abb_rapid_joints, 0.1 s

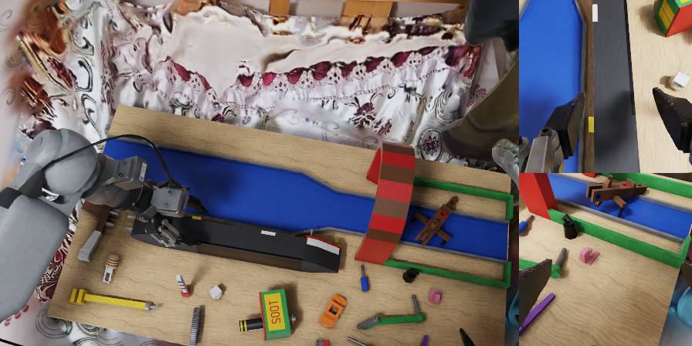R joints -114 79 73 134 19 -29 -42, 301 -326 233, 79 23 -57, 27 -96 -1, 100. L joints 14 -35 16 -90 -15 15 83, 454 174 247, -5 -59 -80, -99 12 -3, 58. Camera 106 59 1290, 40 1 -92, 3 -100 0
T_ROB_R: MoveAbsJ [-114.1,78.5,73.3,134.2,19.1,-29.4,-42.2], vmax, fine, tool0;
T_ROB_R: g_MoveTo 100.4;
T_ROB_L: MoveAbsJ [14.4,-35.0,16.0,-89.5,-15.3,15.3,83.3], vmax, fine, tool0;
T_ROB_L: g_MoveTo 57.9;

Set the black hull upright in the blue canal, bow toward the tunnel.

T_ROB_L: MoveAbsJ [13.0,-35.9,17.7,-88.7,-14.7,15.4,83.7], vmax, fine, tool0;
T_ROB_L: g_MoveTo 56.9;
